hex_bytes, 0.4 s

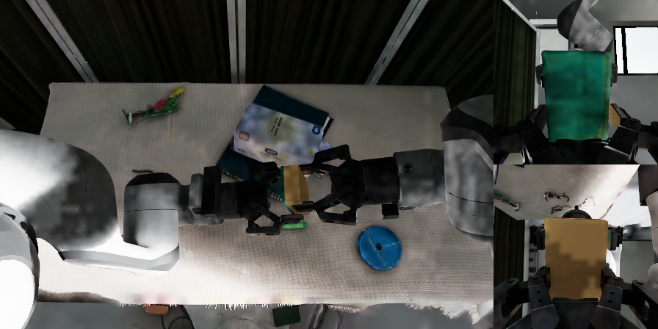R 101 566 186, -94 34 2, -2 -1 -100, 53. L 101 607 185, 94 -34 -1, -2 -1 -100, 74. Camera 857, 1 93 38, 100 -1 0

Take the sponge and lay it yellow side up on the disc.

8037FA7E2800800800DA78018047E27EC80E7FA000
